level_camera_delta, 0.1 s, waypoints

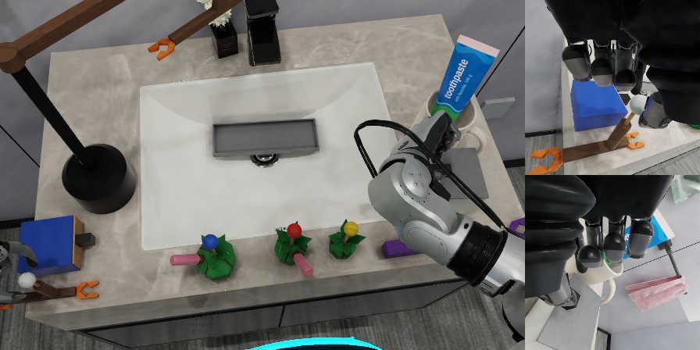R 253 564 297, 76 65 0, 4 -4 -100, 32, tips -11 -75 149, -12 -121 147, 6 -80 107, 19 -83 99, 33 -86 91. L -304 572 131, 50 87 -7, 14 0 99, 32, tips -7 71 147, -9 118 145, 7 78 106, 19 80 98, 33 85 91. Camera 669, 0 90 44, 100 0 0

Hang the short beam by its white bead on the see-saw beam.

R476485500494494519504t500500500i500500500 L501502499501501501504t500501500i500500500r500500500l500500500
